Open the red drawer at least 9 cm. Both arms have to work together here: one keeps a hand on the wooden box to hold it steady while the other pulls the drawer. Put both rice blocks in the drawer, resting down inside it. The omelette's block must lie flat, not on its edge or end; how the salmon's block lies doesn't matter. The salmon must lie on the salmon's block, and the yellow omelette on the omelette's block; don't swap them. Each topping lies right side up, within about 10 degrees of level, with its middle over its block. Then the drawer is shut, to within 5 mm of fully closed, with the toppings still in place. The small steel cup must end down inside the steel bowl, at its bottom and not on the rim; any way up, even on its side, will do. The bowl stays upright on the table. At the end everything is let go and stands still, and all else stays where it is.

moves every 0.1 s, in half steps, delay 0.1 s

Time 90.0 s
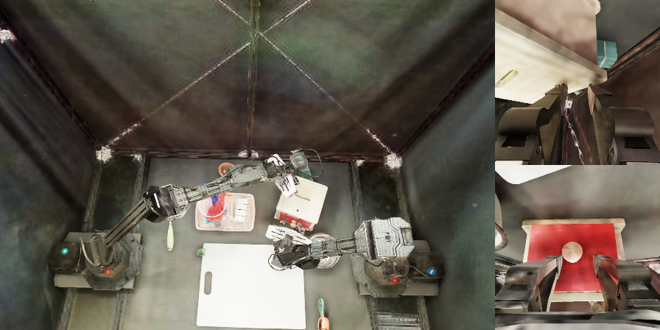C563 R546798343525572565593501463037 L549783377563573527462499592020

R515496521 L491528496497500507500
R511494512 L491528496497500507500
R512494508 L491528496497500507500
R512496510 L491528496497500507500
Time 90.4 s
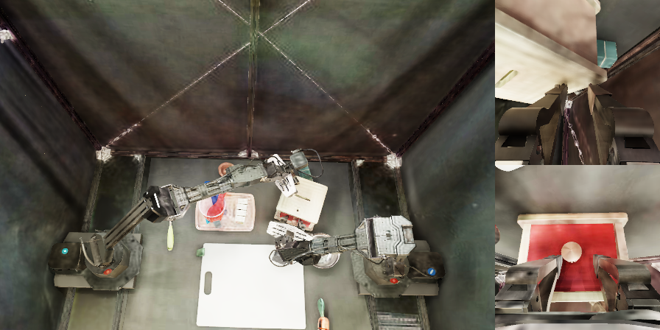C563 R546798344525572565593501463037 L549783377563573527462499592020

R510494508 L491530496497500507500
R510496508 L491530496497500507500
R508498508 L491530496497500507500
R506498507 L491526496497500507500
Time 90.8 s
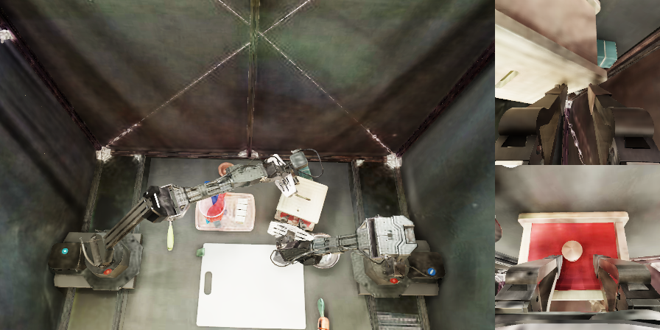C563 R547798344524572565593501464037 L549783378563573527461499592020

R504498507 L491528496497500507500
R503498505 L493526495497500507500
R503500505 L492528494497500507500
R503498503 L492526494497500507500
R503500503 L492528494497500507500
L492526494497500507500
L492528494497500507500
L492528494497500507500
L492526494497500505500
L492528494497500507500
L492526494497500507500
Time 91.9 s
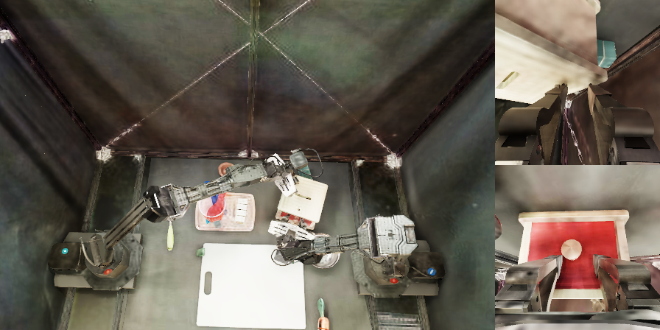C563 R548798345525571566593500464037 L549783378563573527461499592020

L494526491497500507500
L494526491497500507500
R492494483 L492528494497500507500
R487488468 L492528492495500507500
R490470445500500500506 L492504492497500507500
R485454425498498502506 L490482494497500507500
